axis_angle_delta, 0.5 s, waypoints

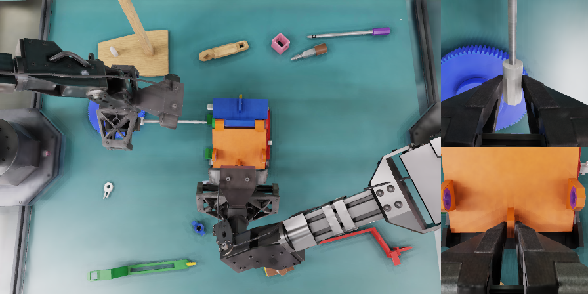R -30 -8 25, 76 -2 -65, -3 -100 0, 6. L 66 202 70, 0 1 -100, -100 4 0, 13. Camera -156 -7 792, 22 4 -97, 0 -100 -5

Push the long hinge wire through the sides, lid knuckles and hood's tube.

right position: 0.0 0.0 0.0; gripper: 0.0
left position: -0.2 -0.6 0.0; rotation: 0.71 -0.04 0.71 0.5; gripper: 0.0
